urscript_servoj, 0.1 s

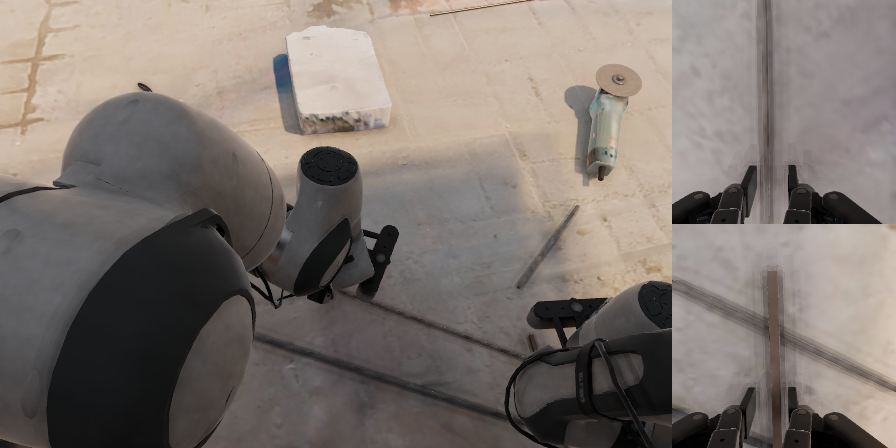R joints -7 4 -2 -169 0 172 -16, 312 -284 20, -2 0 -100, 12 -99 0, 31. L joints -8 22 -9 -136 10 158 82, 480 75 26, 1 0 -100, -95 32 -1, 30. Camera 105 44 848, 52 3 -85, 6 -100 0
servoj([-0.1279, 0.0732, -0.0283, -2.9464, -0.0012, 3.0005, -0.2827]) # right
rq_move(167) # right
servoj([-0.1445, 0.3850, -0.1541, -2.3714, 0.1793, 2.7516, 1.4309]) # left
rq_move(170) # left

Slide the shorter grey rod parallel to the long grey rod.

servoj([-0.1253, 0.0942, -0.0453, -2.9360, -0.0340, 3.0105, -0.2845]) # right
rq_move(169) # right
servoj([-0.1504, 0.4178, -0.1499, -2.3433, 0.1825, 2.7501, 1.4238]) # left
